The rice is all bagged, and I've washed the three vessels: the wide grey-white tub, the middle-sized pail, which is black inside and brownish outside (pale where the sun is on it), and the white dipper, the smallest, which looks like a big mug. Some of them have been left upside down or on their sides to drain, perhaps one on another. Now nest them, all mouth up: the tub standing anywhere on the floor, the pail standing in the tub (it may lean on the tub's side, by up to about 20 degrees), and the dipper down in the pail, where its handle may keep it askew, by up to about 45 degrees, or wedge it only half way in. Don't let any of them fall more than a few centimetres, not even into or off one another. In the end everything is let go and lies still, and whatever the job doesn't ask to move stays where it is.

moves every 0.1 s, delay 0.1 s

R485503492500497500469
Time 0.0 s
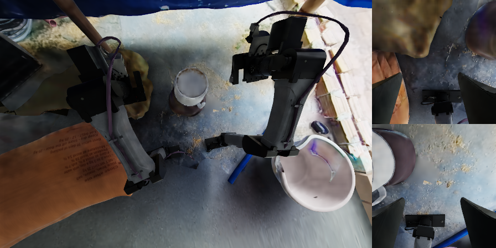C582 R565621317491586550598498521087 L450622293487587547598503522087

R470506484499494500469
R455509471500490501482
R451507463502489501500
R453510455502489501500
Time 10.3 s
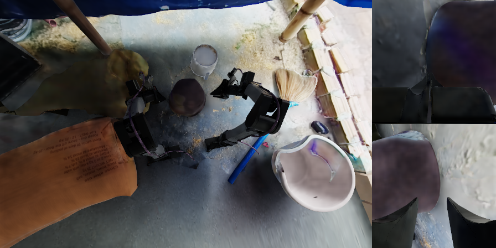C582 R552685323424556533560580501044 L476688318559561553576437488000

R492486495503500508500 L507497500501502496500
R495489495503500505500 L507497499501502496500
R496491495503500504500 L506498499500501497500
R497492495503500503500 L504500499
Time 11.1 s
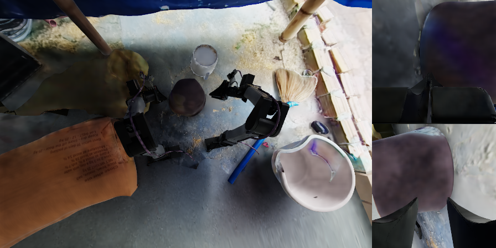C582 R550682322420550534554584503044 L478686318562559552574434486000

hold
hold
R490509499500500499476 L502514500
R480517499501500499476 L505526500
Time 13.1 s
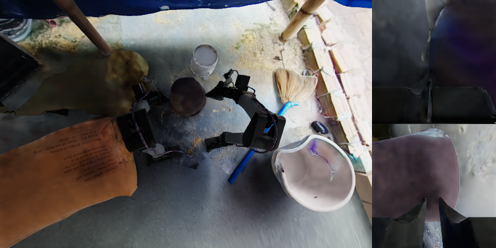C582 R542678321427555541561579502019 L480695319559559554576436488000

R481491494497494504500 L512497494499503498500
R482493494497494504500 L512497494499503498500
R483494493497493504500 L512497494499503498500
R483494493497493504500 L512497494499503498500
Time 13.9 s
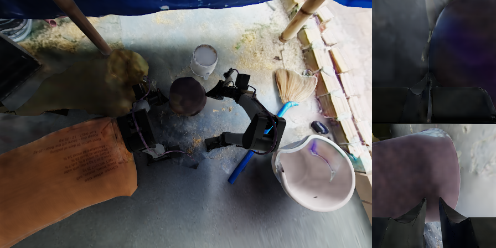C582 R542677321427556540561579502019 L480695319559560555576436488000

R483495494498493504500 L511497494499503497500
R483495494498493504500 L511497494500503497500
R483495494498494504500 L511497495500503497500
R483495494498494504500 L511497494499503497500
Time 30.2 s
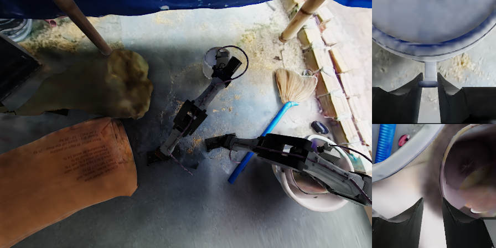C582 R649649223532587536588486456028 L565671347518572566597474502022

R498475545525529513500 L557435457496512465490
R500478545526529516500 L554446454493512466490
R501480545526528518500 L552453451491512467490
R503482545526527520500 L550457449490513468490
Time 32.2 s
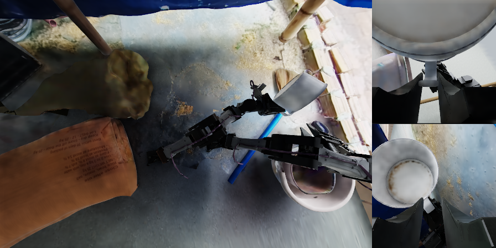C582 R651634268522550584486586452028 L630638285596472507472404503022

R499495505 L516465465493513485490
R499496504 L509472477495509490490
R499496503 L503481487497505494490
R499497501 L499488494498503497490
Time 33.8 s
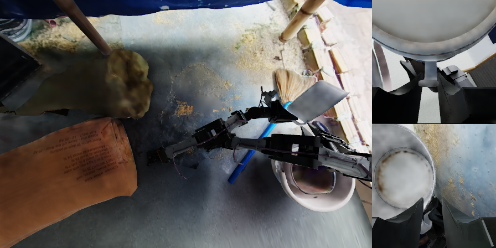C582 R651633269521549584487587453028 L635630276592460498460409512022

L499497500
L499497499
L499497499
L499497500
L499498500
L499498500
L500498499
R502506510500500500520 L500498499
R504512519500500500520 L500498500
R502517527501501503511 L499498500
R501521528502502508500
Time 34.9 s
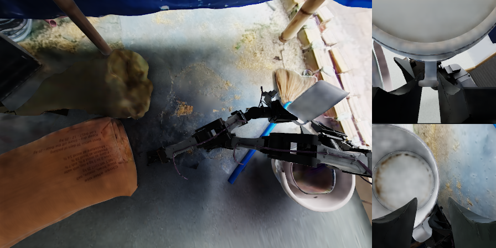C582 R653634274523548584495587451048 L635630276592460498460409512022

R501521524502503510500
R500520519502503511500
R500518514501504510500
R500517511500503508500
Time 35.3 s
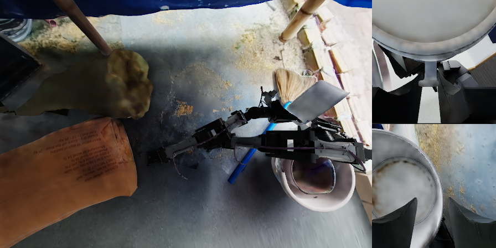C582 R655638282522547586493588453048 L635630276592460498460409512022

R499513506499503507500
R498512502499503506500
R498511499499503505500
R498511499499502505500
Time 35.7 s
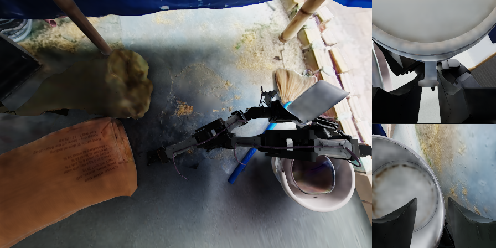C582 R655639284522547585490588454048 L635630276592460498460409512022

R499511499499502504500
R499511499498501504500
R499509499498501503500
R499506499
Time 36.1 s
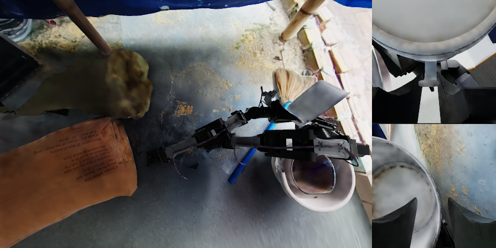C582 R655640284522548585488588453048 L635630276592460498460409512022

R499505500
R500503500
hold
hold
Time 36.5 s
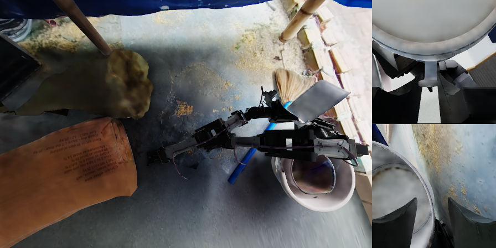C582 R654641283522549584487587453048 L635629276591459498460409512022

hold
hold
R500501500501500501460
R500500500501500501460
R500500500501500501471
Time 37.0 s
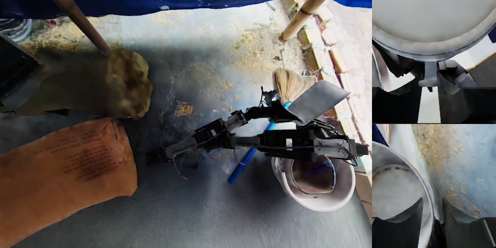C582 R654641283522549584486587453008 L635629276592460497460409511022

R500500500500499500492 L501500502
R500500500501498498495 L501499503
R500500500501499498495 L501499503
R500500500500499498495 L501499503
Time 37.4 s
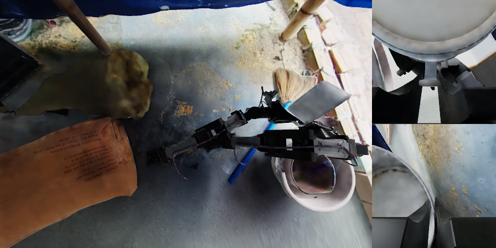C582 R654642283522550584485587453006 L635630275592460496460409510022

L501499503
L501499503
L501499503
L501499503
L501499503
L501499502
L501499502
L500499503
L500498502
L500499502
L500498502
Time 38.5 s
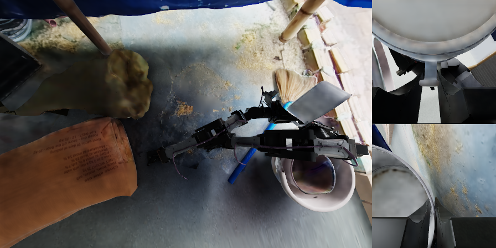C582 R654642283522550584485587453006 L635630275592460496461409511022

L500499502
L500499502
L500498502500499500535
L500499502500499500535
L500499500501499500528
R501498501501502503495 L500504493506501501500
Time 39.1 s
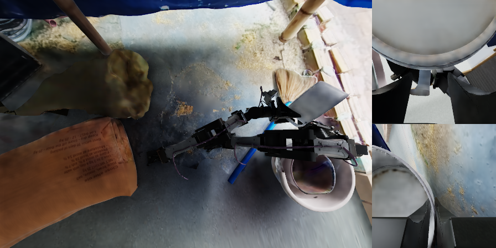C582 R654642283522549584491587451006 L635628278591458502459410516056

R501498501502502504495 L500506491507503502500
R501498501502502505495 L500506491507503502500
R501498501502502504495 L500505492506503502500
R501498500501502503495 L488511494507504503500
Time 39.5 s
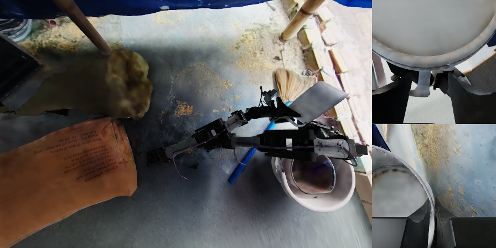C582 R654642283521549584489587452006 L635628277591459500459410513056

L476516497507506503500
L466523498507507505500
L462529503505507507500
R505493488495504498495 L463531502504507507500
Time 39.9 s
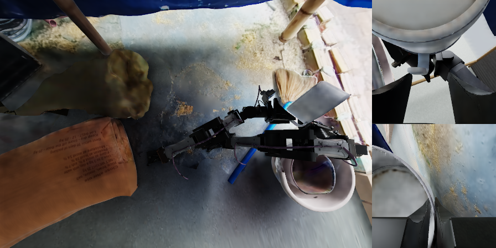C582 R654642284521549584486587453006 L626630276591460492461408508056

R510486475489508497495 L466530497504507507500
R515478460482512494495 L479523495502506506500
R520475447477515490495 L490517496500504504500
R519479437473517489495 L496512498499502503500
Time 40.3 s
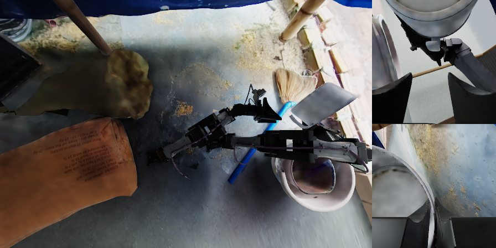C582 R657636275530557576481582446006 L618634275592464485464407506056

R516482432470518490495 L497512500499501503500
R513485428468518490495 L497512501498501503500
R512486425467518490495 L498512501498500503500
R509488423467518492495 L498509502
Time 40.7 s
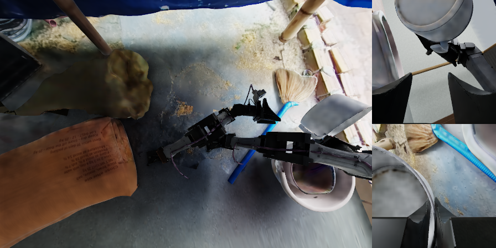C582 R662630256548571552476568430006 L617636274592465484466406506056

R507489422467519493495 L499506502
R507492420466519495495 L499503502
R507494419466519496495
R509495417465519497495
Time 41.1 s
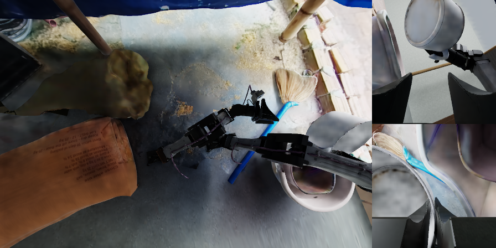C582 R665627234560578521466548419006 L617637275593466484467406507056

R509498416465520499495
R509502417465520501495
R509504419465521502495
R509509424465521504495
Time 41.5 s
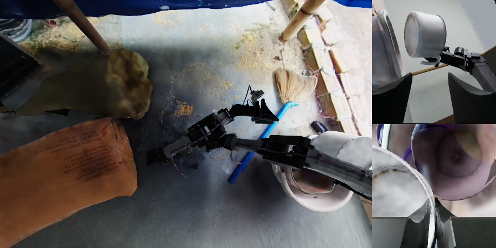C582 R671628213564576487453525415006 L617637275593466484467406507056

R509516429466521506495
R507528442469520510495
R507534452472520512495
R506535468475517511495
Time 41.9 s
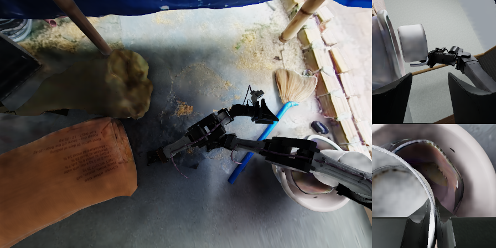C582 R679635196558569456439501421006 L617637275593466484467406507056

R506531479476515510495
R497518484482512508495
R492506486487509507495
R490497486491507504495
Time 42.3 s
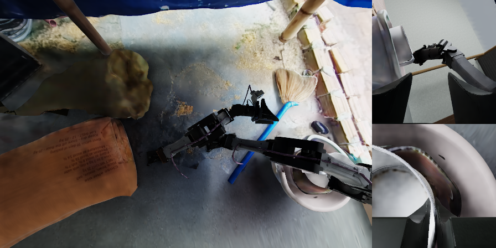C582 R682645194550565443434486426006 L617637275593466484467406507056

R492494487492506502495
R493494489493505502495
R493494490493505502495
R493496492494504502495
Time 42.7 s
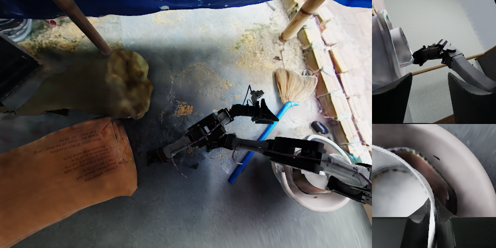C582 R681644192548563439433482428006 L617637275593466484467406507056

R495497494496503501495
R497497497
R498497499
R499497500
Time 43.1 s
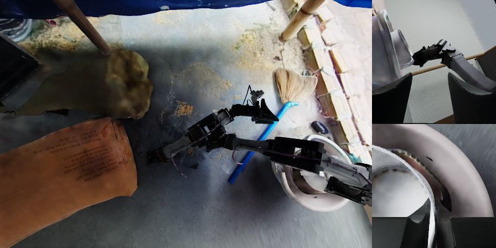C582 R680644190545562436431479431006 L617637275593466484467406507056

R500497501
R500497502
R500497501
R500498501
R500497501
R500498502
R500498501
R500498501
R500497501
R500497501
R499508502
R499519502
R497531502
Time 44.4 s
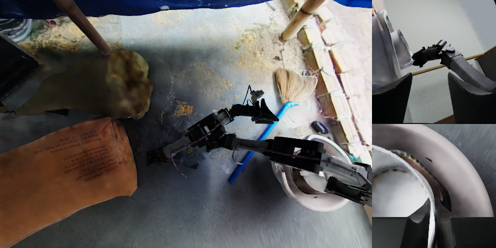C582 R680646190547560435431480431006 L617637275593466484467406507056

R496538503
R495538503
R495534503
R496526502
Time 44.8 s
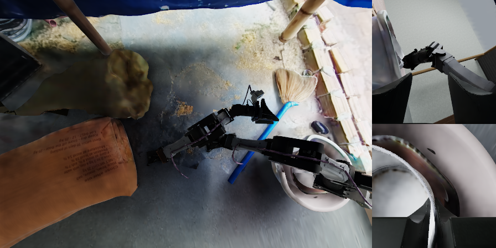C582 R679659191546561436431479431006 L617637275593466484467406507056

R497520502
R498512501
R499508501
R500504501
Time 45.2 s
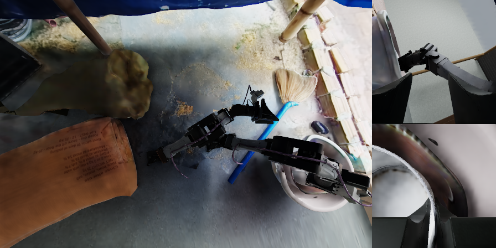C582 R678664191546561436431479431006 L617637275593466484467406507056

R499503501
R499503501
R499503501
R499503501
R499503501
R500503501
R500503501
R500503501
R500502501
R500503501
R500502501
R500502501
R500502501500500501527
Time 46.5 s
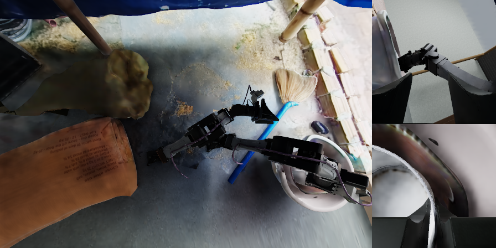C582 R678664191546561436431479431006 L617637275593466484467406507056

R500502501500500501527
R499502500500500501520
R499502499
R499502498
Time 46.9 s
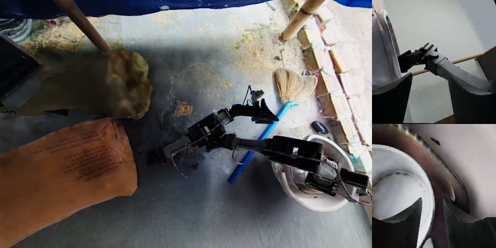C582 R678664192547561436431479430032 L617637275593466484467406507056

R499502498
R497486505
R495471511
R498448517499501497500
R501427519497501492500
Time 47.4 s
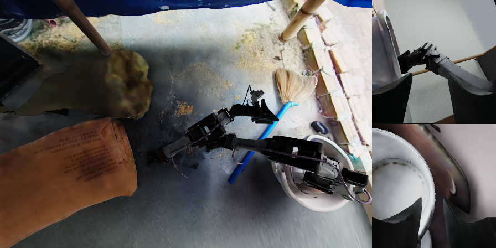C582 R675663196542567439434476429032 L617637275593466484467406507056

R503423516495500486500
R502428513495499482500
R499448508495498481500
R499464505495497481500
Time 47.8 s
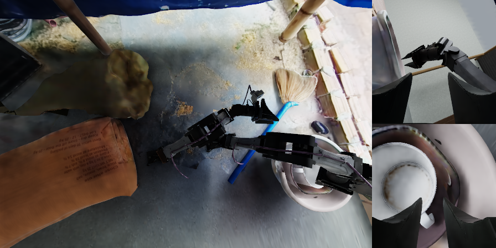C582 R675642201553557437433483428032 L617637275593466484467406507056

R498484503496497489500
R498498503499498497500
R501502502
R502500501
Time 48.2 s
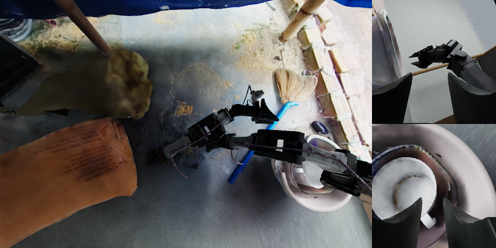C582 R674638202559550437432488427032 L617637275593466484467406507056

R502500501
R502500501
R502499501
R502499501
hold
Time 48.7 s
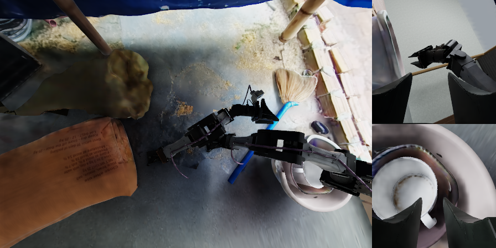C582 R675639202559550437433488427032 L617637275593466484467406507056

hold
hold
hold
hold
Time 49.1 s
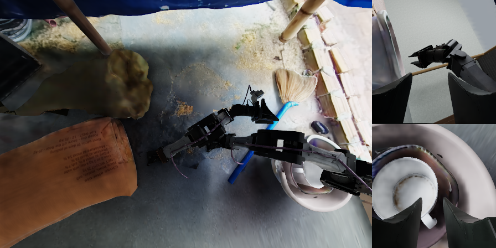C582 R675638202560550437433488427032 L617637275593466484467406507056

hold
hold
hold
hold
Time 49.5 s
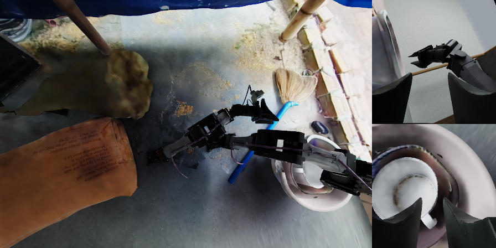C582 R675638202560550437433488427032 L617637275593466484467406507056

hold
hold
hold
hold
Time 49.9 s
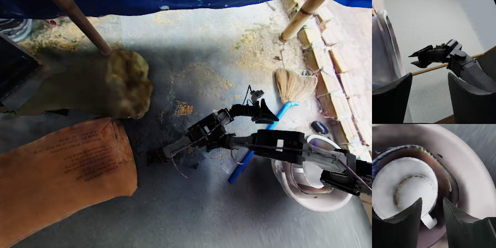C582 R675638202560550437433488427032 L617637275593466484467406507056

done
